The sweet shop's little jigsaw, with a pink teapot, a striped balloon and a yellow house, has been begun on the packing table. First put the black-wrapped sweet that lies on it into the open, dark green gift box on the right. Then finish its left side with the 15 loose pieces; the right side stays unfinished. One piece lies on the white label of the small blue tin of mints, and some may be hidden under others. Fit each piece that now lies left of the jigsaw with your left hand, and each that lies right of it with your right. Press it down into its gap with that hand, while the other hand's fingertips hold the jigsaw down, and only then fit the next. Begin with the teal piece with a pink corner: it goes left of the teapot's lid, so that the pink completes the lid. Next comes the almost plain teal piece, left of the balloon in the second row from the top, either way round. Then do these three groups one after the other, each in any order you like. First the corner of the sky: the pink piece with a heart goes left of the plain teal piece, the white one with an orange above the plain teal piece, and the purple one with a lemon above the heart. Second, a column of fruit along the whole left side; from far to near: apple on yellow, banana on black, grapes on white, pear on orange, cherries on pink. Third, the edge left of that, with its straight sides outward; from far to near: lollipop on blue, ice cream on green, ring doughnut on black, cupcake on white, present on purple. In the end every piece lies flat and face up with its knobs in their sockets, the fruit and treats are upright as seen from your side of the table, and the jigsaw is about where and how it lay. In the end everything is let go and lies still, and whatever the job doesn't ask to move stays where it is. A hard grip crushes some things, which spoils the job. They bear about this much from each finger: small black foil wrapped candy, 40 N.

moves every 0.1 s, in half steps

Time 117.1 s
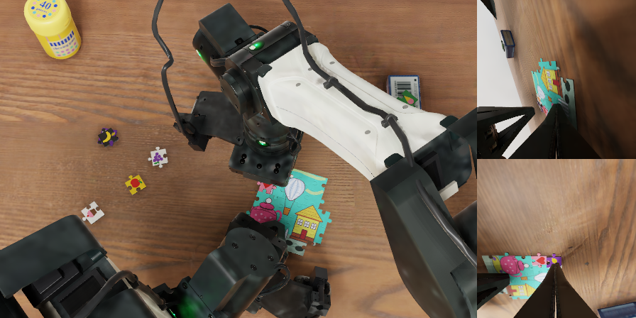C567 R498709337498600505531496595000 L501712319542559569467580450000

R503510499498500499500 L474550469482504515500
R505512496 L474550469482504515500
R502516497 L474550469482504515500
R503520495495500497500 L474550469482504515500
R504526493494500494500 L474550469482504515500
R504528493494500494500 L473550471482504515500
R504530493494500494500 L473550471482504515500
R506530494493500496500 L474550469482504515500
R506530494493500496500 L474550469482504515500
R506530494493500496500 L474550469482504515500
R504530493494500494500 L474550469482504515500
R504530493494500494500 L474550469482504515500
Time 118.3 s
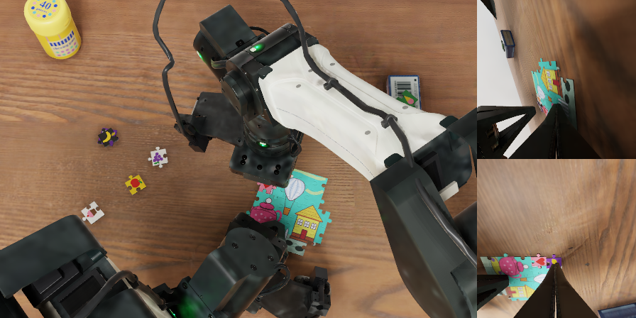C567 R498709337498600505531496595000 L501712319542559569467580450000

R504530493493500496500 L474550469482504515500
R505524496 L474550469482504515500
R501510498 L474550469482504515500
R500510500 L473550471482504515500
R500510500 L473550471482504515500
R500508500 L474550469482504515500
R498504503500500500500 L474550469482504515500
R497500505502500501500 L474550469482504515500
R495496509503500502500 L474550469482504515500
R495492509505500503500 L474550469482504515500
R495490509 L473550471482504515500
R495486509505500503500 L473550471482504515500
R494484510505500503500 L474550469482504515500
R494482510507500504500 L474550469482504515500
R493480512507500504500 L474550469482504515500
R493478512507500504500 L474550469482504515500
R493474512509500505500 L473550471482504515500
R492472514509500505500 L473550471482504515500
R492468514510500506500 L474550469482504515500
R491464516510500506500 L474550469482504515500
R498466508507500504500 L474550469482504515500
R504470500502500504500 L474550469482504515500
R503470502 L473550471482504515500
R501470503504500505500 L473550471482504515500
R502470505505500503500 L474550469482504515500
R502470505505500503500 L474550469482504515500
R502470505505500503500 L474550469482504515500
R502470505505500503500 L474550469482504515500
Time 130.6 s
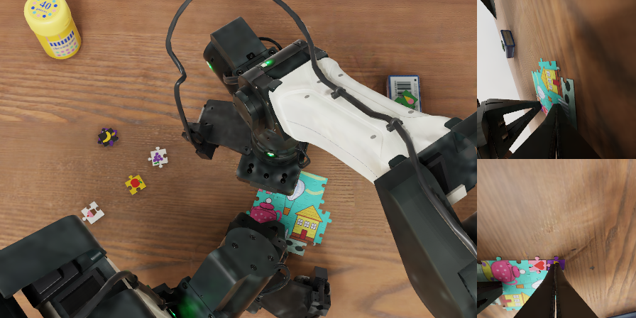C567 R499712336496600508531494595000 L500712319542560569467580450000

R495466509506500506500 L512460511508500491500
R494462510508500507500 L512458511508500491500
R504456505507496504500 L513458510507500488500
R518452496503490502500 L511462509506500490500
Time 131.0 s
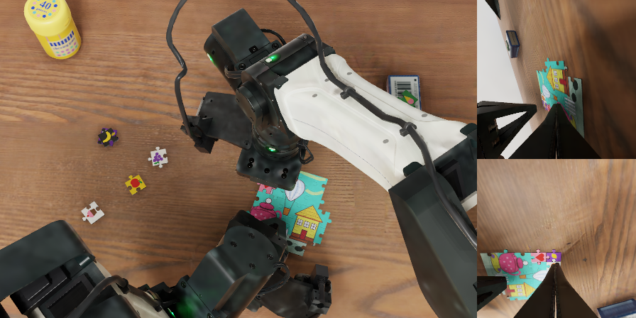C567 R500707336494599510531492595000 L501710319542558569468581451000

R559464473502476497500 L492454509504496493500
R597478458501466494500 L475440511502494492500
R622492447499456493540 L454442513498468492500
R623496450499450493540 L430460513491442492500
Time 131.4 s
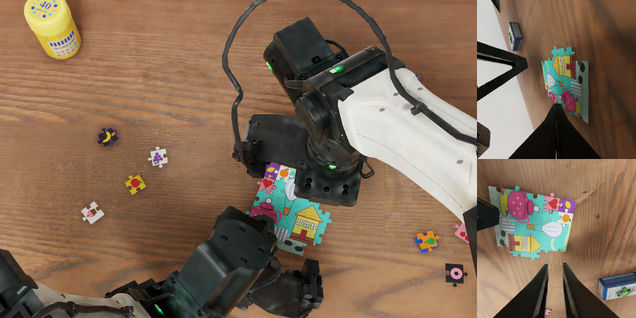C567 R517703327497600508518493598028 L495706318535563570469578446000

R619498448499444493526 L432476514494422490500
R616500446499442493500 L447470525504410484500
R603502452500444496500 L472464533517412478500
R590502459500448496500 L480468532523414476500
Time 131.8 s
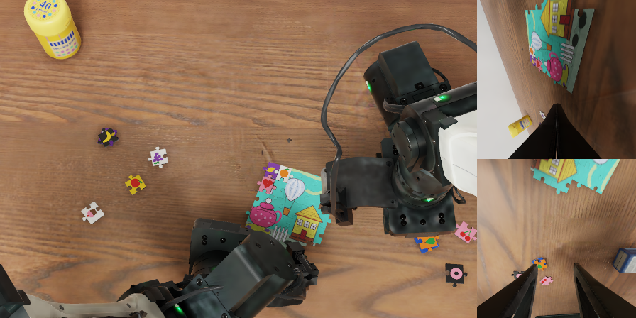C567 R537702318500600506495494600043 L485708317505566575488575434000

R557514472501460498500 L483484525522434481500
R531524481500470500500 L487490523523454479500
R512522491500482500500 L495486520517470482500
R504514498499488502500 L500482516512482486500
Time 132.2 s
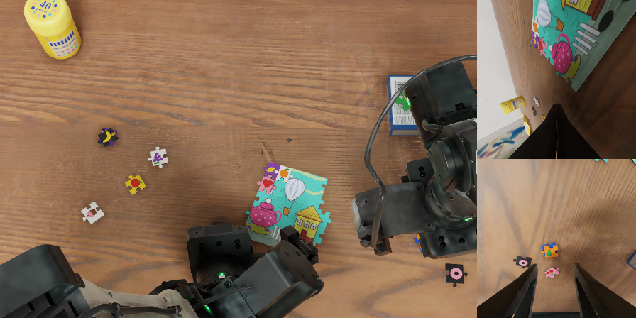C567 R544704314500600506482494598043 L482709319491561578505579439000

R498506503501494503500 L507480513509490489500
R499504506 L509482512508492491500
R498504503 L509482512507494492500
R498504503 L510482510507496492500
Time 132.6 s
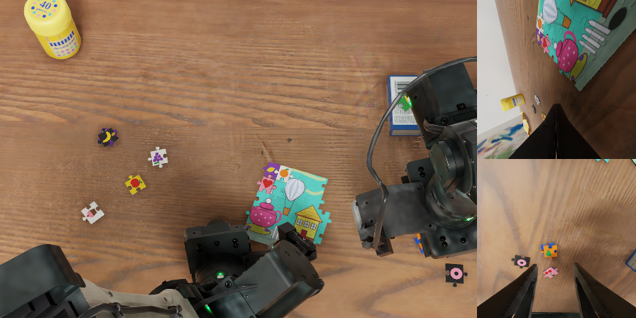C567 R544704314500600506480494598043 L482709319490560579508580440000

R497504501 L510484510506496494500
L508488507505498496500
L506490506
L503496502
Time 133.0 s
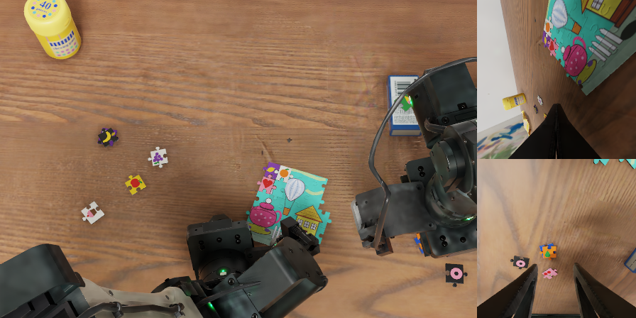C567 R543704314499600507480493598043 L483708320490559580510581442000

L503496502
L503496502
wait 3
R499516497495500497500
R499524497492502498500
R498530495490502497500
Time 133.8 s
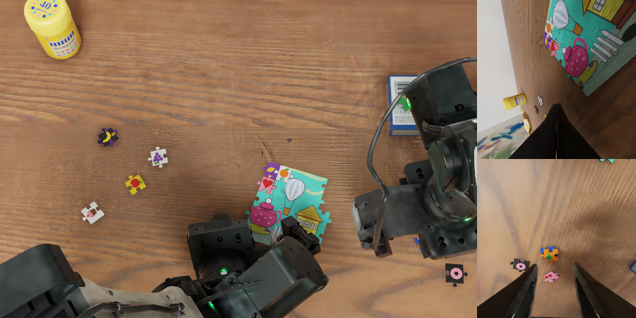C567 R543707314499600504480496598043 L483707320490559580510581442000

R497526498494502499500
R496518500
R497516494494502499500
R499518490492502498500
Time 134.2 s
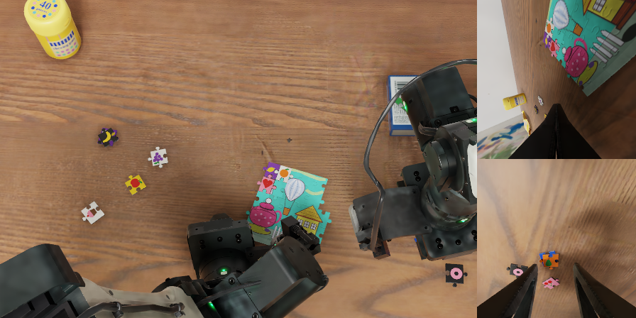C567 R543709314499600502480498598043 L483707320490559580510581442000

R498516492492502498500
R498514492492502498500
R497512494494502499500
R498510496
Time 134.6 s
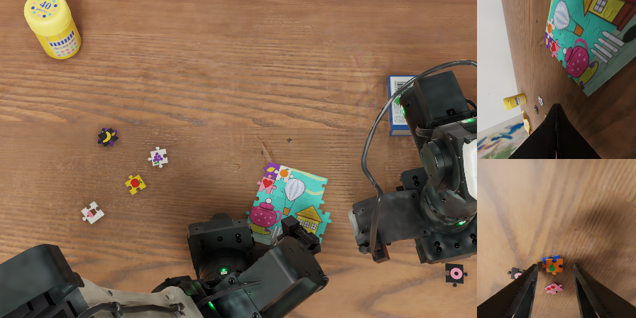C567 R544711313500600500480500598043 L483707320490559580510581442000

R497508498
R497506498
R498506496
R498504496
R498504496
R497504498
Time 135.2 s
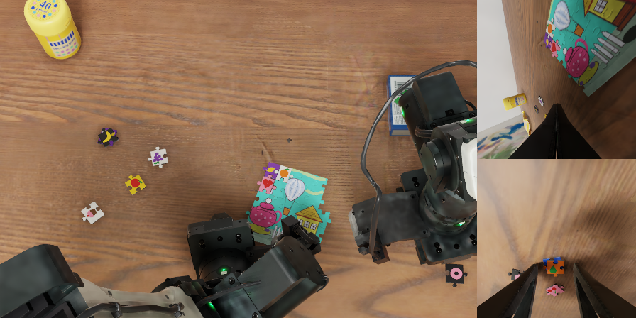C567 R544712313500600499480501598043 L483707320490559580510581442000

hold
hold
hold
R499496502
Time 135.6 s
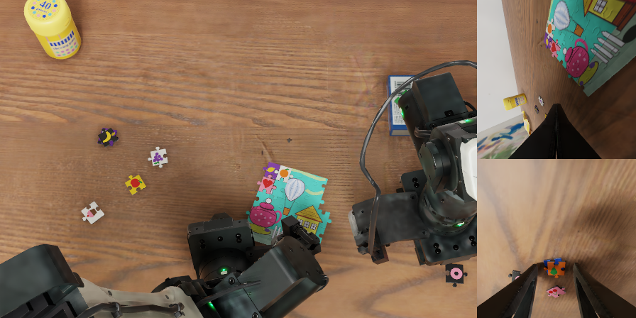C567 R544712313500600498481502598043 L483707320490559580510581442000

R500496504
R500496504
R500496504
R500496504
R499496506
R499496506
R499496506
R499496506
R499496506
R499496506
R498496503
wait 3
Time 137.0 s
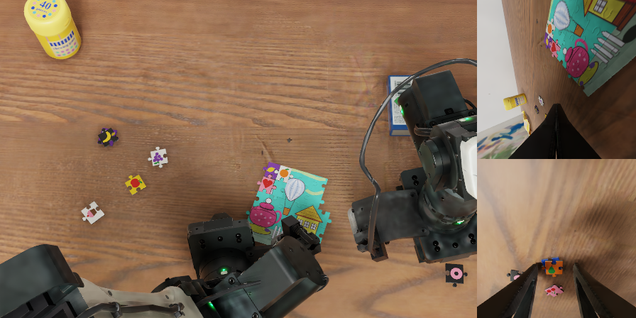C567 R544712313500600499481501598043 L483707320490559580510581442000

R500498500501500498473
R500498500500500500473
R500500500500500500488
R500500500503500499494
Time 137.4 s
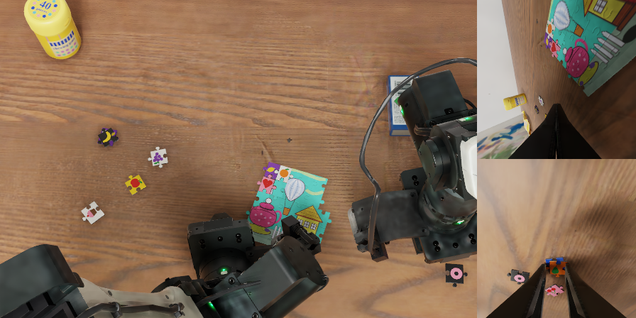C567 R544712313500600498481502598023 L483707320490559580510581442000

R500500500503500499494
R500500500500500500494
R501500498500500500504
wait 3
R501494503502500501500
R499488506506500501500
R498478512510500503500
R497468514512500502500
R486460520510510503500
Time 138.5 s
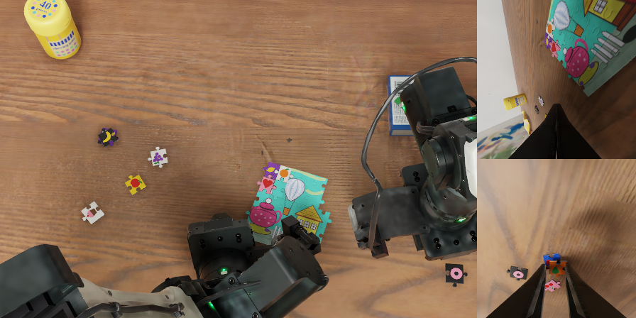C567 R543710314499600502482498598023 L483707320490559580510581442000

R476454523505520503500
R447462541502552505500
R424474561499578506500
R412494565493600505500 L511488501
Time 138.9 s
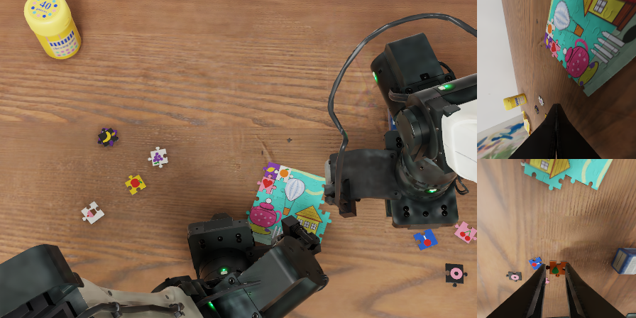C567 R535703322498600504505496600023 L483707320490559580510581442000

R411510560487612507500 L522476501
R409510552488616505500 L555476501
R407506546488620505500 L582484501
R405506529489620503500 L585498500502494497500
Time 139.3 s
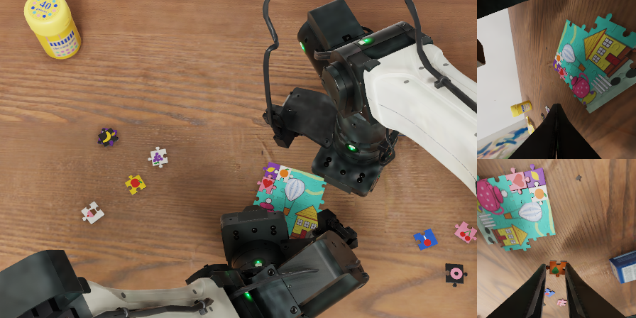C567 R520703331498600499555501583023 L495702321493559580508581441000

R406508516489622503500 L568516497501492498500
R404508494487622502500 L534530496502490501500
R404510483486622501500 L513538498502492501500
R404510471485622498500 L492534498502492505500
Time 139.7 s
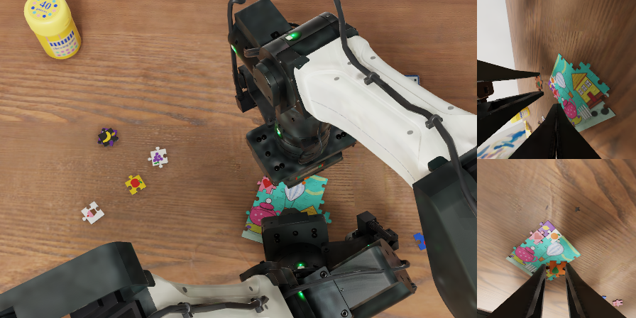C567 R504703330497600496591504541023 L503705320493559580510580441000

R404510466486622497500 L488524500502494505500
R416516471486612497500 L490516501502494504500
R426518477487602495500 L490514501502494504500
R452532487489576496500 L490516501502494504500
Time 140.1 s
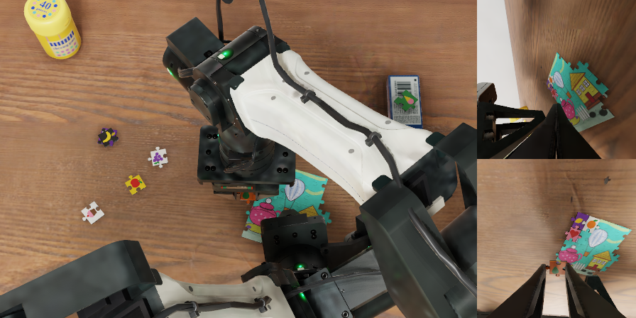C567 R490704326495600493600504491023 L503705320492559580510581442000

R472542493491554495500 L491516500501496503500
R487538495493532496500 L489522499499496506500
R492532498495518497500 L489524496498498508500
R495524497497508498500 L489526496498498508500
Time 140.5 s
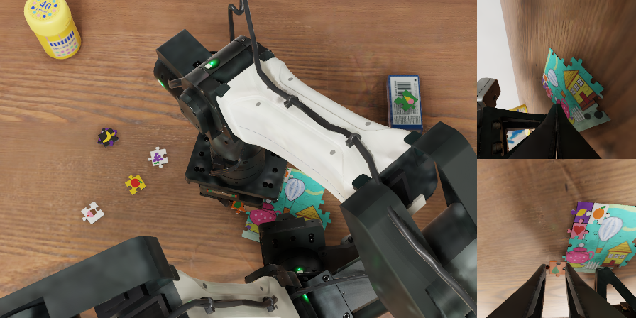C567 R489708325496599490596501474023 L502708320490559580509581442000

R498526496 L490522497498500508500
R498528495496502495500 L490520497498500508500
R499528493494500494500 L492518498496500507500
R502528492494500494500 L492516498497500505500
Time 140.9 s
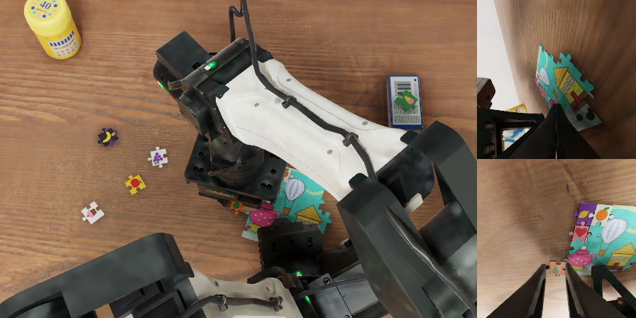C567 R488709325496599490596501472023 L501711319488560579507580441000

R498520496 L495514497
R498514496 L495510497
R497514498 L495508497
R497514498 L497506498
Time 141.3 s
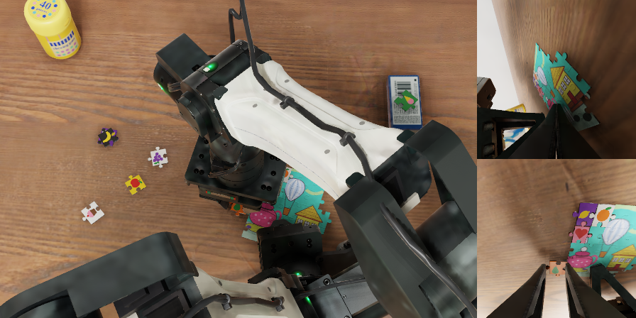C567 R488710325496599489596500472023 L500712319487560579506580440000

R497512498 L497506498
R498506499 L497506498
L497506498
L497506498
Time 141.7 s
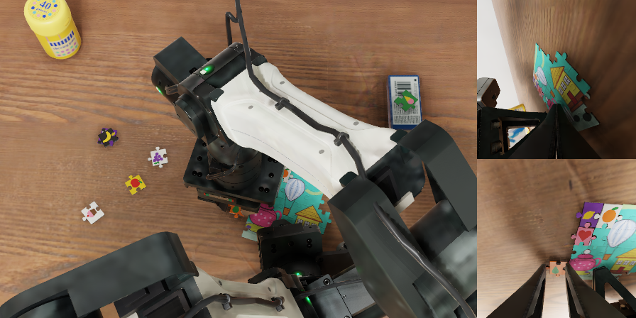C567 R488711325497599489596500473023 L500712319487560579506580441000

L497506498
L497506498
L497506498
L497504498
L497504498
L497504498
L497504498
L497504498
L497504498
L497504498
L497504498
L497504498
L497504498
L497504498
L498504496
L498504496
L497504498
L497504498
L497514494494502503500
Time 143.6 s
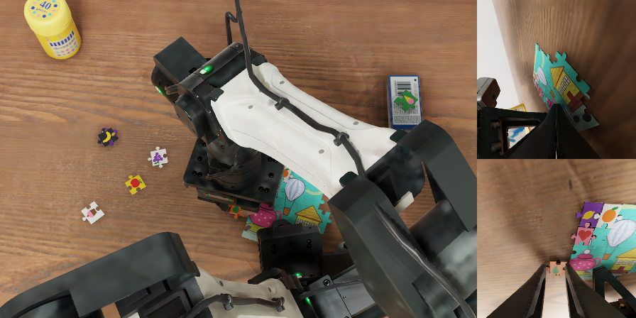C567 R488711325497599489596500473023 L500712319487559579506580441000

L496524486489504503500
L494532483486504504500
L492540477482506504500
L491548474479506504500
L489556471475506504500
L489556471475506504500
L489554471475506504500
L490554469475508504500
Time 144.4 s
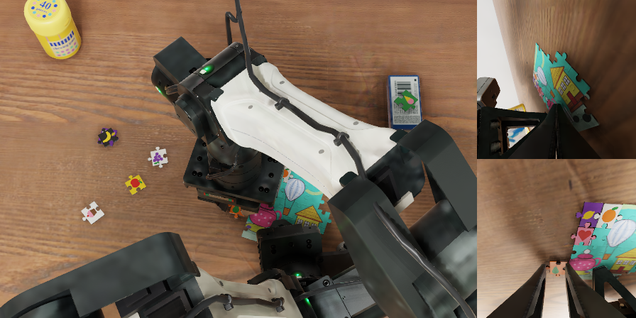C567 R488711325497599489596500473022 L500712319487559580507581441000

L490554469475508504500
L492554470474508506500
L490554469474508506500
L492554470475508504500
L492554470475508504500
L492554470474508506500
R503504499499504497500 L492554470474508506500
R506508497498508495500 L493554468475508504500
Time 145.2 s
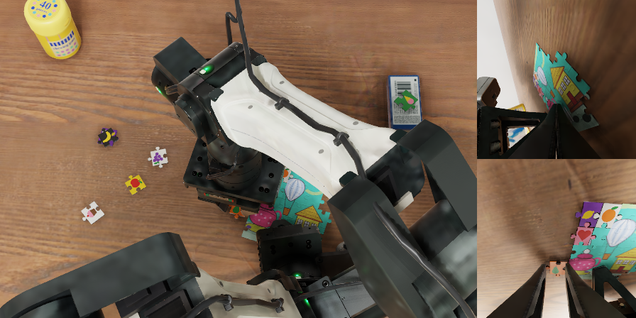C567 R488711324497599488596499472022 L500712319488559580507581441000

R505506498498508495500 L494554469475508504500
R503504499499506497500 L492554470474508506500
L492554470474508506500
L492554470475508504500
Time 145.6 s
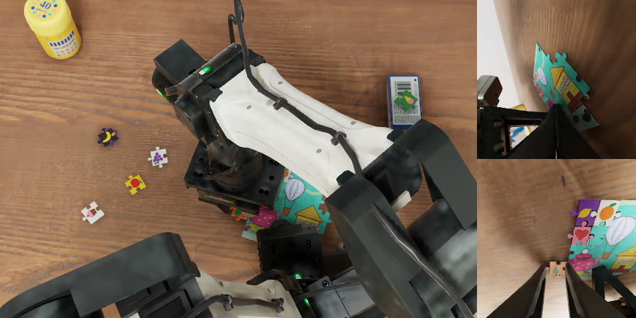C567 R488712324498599487595498470022 L500712319488559580507581441000

L492554470475508504500
L492554470474508506500
L492554470474508506500
L492554470475508504500
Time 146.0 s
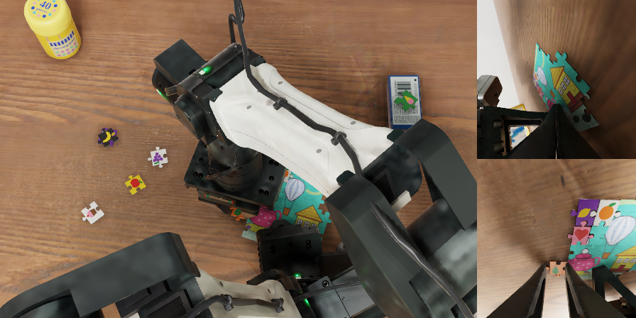C567 R488712324498599487595498469022 L500712319488559580507581441000

R501500503503502499500 L492554470475508504500
R502500505 L492554470474508506500
R502500504 L492554470474508506500
L493554468474508506500
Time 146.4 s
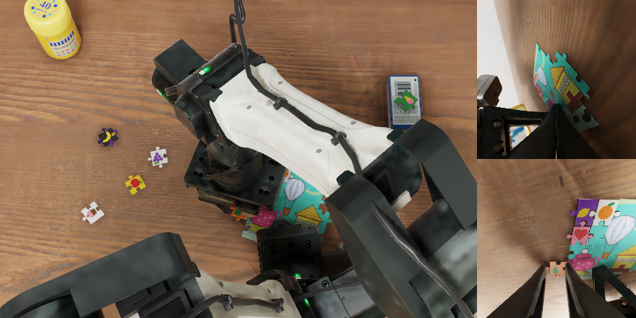C567 R489712324499599487595497468022 L500712319488559580507581441000

L494554469475508504500
L493554471475508504500
L492554470475508504500
L492554470474508506500
L490554469474508506500
L492554470474508506500
R502500501500500500514 L492554470475508504500
R502500501500502500512 L493554471475508504500
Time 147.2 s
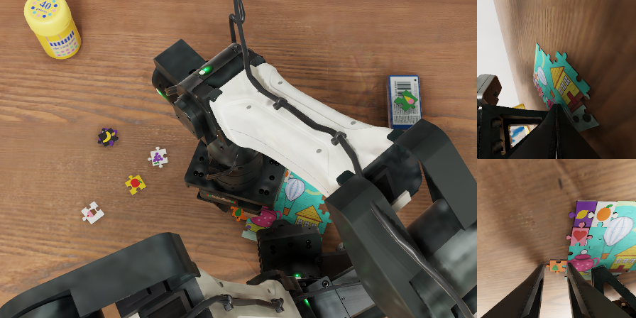C567 R489712324499599488595497468031 L500712319488559580507581441000

R500500500500500500507 L492554470474508506500
L492554470474508506500
L493554468475508504500
L493554468475508504500
R499492502502500501500 L492554470474508506500
R498484503502500504500 L492554470474508506500
R495478504 L492554470475508504500
R495474504504500505500 L492554470475508504500
R491474511509500508500 L492554470474508506500
R489472515513500510500 L490554469474508506500
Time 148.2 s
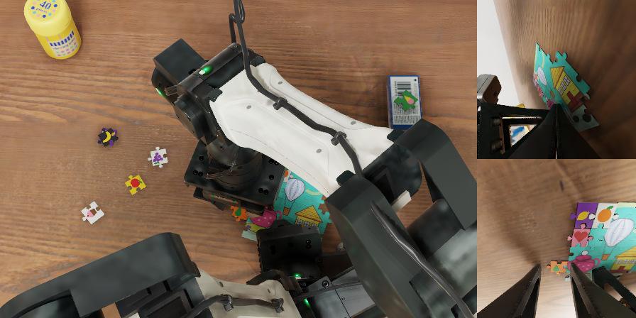C567 R488712325498599489595498468034 L500712319488559580507581441000

R494472510509500508500 L492554470474508506500
R499472502507500504500 L492554470474508506500
R504474498 L492554470475508504500
R504474498 L493554471475508504500
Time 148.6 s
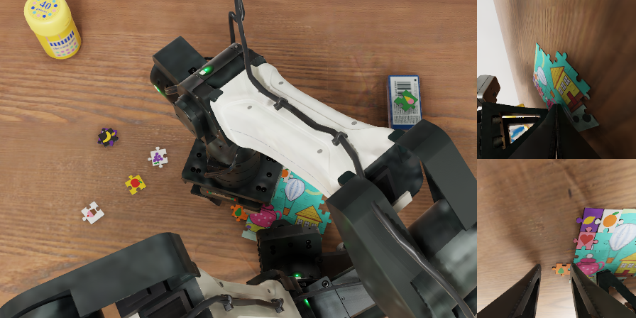C567 R487712326497600491595500468034 L500712319488559580507581441000

R502472497 L492554470474508506500
R501472498 L492554470474508506500
R500476500 L492554470474508506500
R501486498 L493554468475508504500
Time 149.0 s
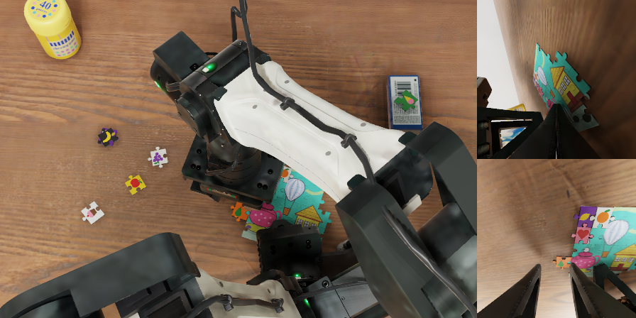C567 R488709326495600493595502468034 L500712319488559580507581441000

R502496497 L494554469475508504500
L492554470474508506500
L492554470474508506500
L492554470475508504500
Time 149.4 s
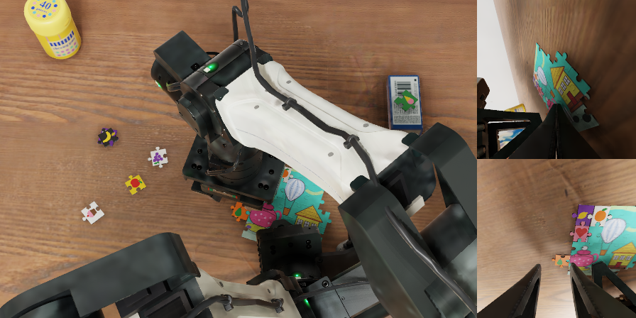C567 R488708326495600493595502468034 L500712319488559580507581441000

R498506499501500503465 L492554470475508504500
R497508498501500503465 L492554470474508506500
R498510499501500503489 L492554470474508506500
R498508499499500502500 L492554470474508506500
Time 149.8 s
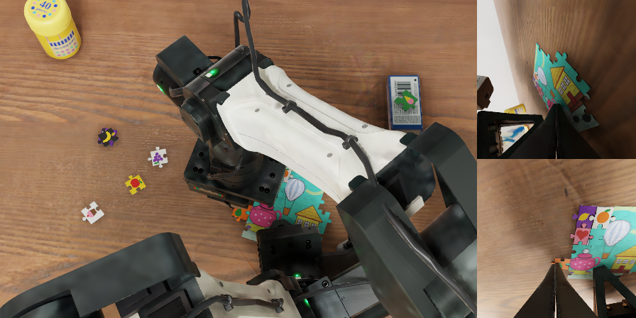C567 R488710326495600494595503468000 L500712319488559580507581441000

R499508497 L492554470474508506500
R499512497496500500500 L492554470475508504500
R500516496 L492554470475508504500
R500520496 L492554470474508506500
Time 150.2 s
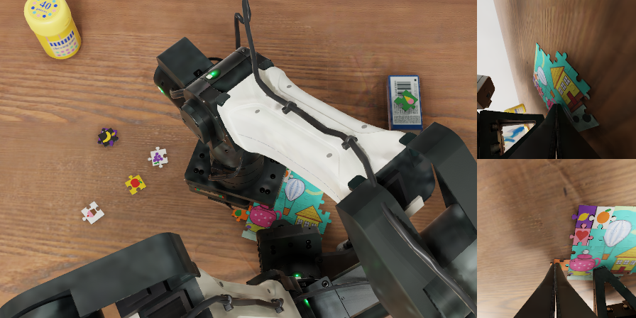C567 R488711326495600494595503468000 L500712319488559580507581441000

R501522494494500499500 L492554470474508506500
R501524494493500496500 L493554468474508506500
R501524494493500496500 L494554469474508506500
R500526496494500499500 L492554470475508504500
R508540491491500495500 L492554470475508504500
R515554481487500490500 L492554470474508506500
R528576470482500483500 L490554469474508506500
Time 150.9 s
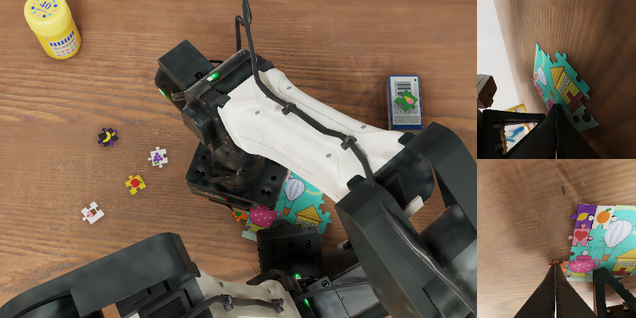C567 R489712325496600493595502468000 L500712319488559580507581441000

R537594463478500478500 L492554470474508506500
R533586466481500480500 L492554470474508506500
R532586468481498480500 L492554470475508504500
R532586468481498480500 L493554471475508504500
R532584468481500480500 L492554470474508506500
R532584468481500480500 L492554470474508506500
R532584468481500480500 L492554470474508506500
R532584468481498480500 L493554468474508506500
R532584468481498480500 L494554469475508504500
R514528487494500494500 L492554470475508504500
R494474506506500506500 L492554470474508506500
R494468506506500506500 L492554470474508506500
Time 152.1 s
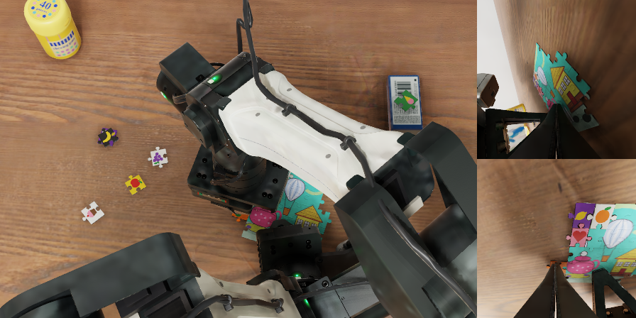C567 R489711325496600493595502468000 L500712319488559580507581441000

R493462508508500507500 L492554470475508504500
R506456510507492504500 L492554470474508506500
R523452508503486502500 L492554470474508506500
R568466522505464498500 L492554470475508504500
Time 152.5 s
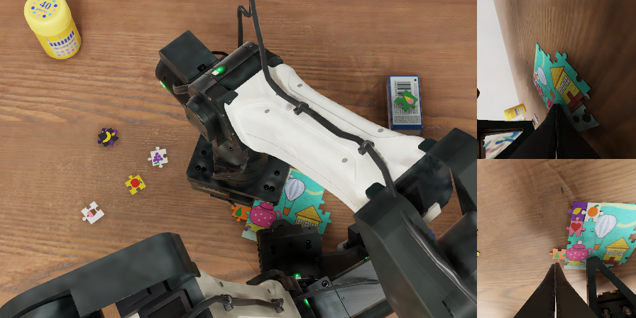C567 R490705325494600496596505471000 L500712319488559580507581441000

R603478537510444499500 L492554470474508506500
R635492549511430497535 L502510488489504499500
R641498547512418495535 L512466507505500491500
R638500528512410495520 L514460508506500490500
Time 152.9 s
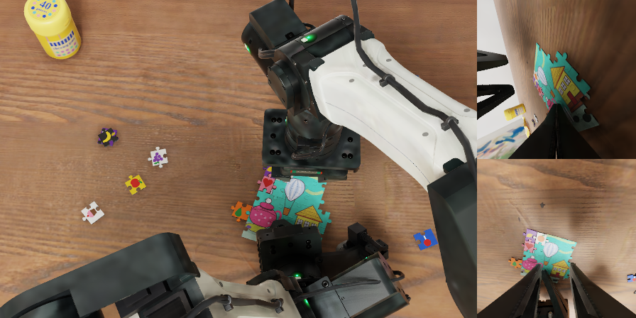C567 R511703332495600499600505498034 L500712319488559580507581441000

R636498511510406494500 L515456506505500487500
R633496484510404494500 L515456506507500488500
R627498466510406494500 L514454508509498489500
R623498445509408492500 L519458515507492492500
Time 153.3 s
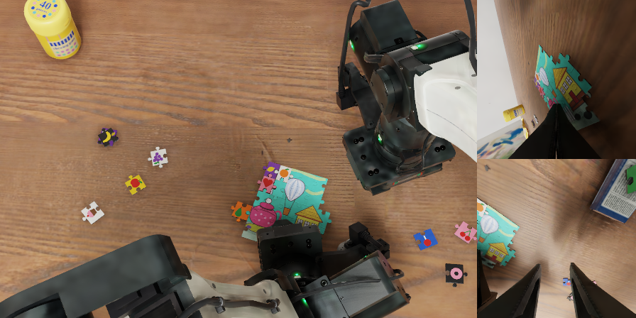C567 R534703328497600503592502538034 L500711319488560579507580440000

R620498439508410491500 L527462522507486492500
R608502444505418491500 L545456530509476489500
R595506455504424493500 L549460535510468487500
R562520471501442494500 L541470533512470486500
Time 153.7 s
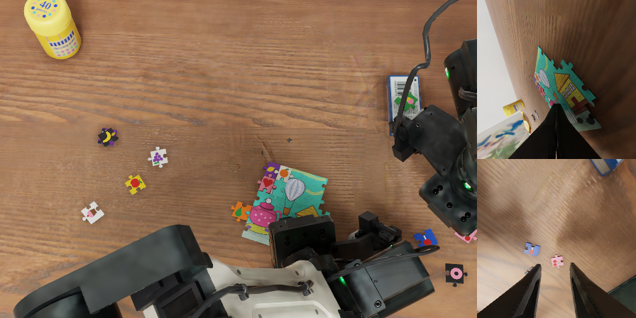C567 R552702319499600506574496567034 L503711320478563574510577437000

R538530482499458497500 L540472532517476482500
R517526491498472499500 L531468527518486485500
R508516493497484501500 L522466522516490488500
R504510498497490501500 L518464522516494493500
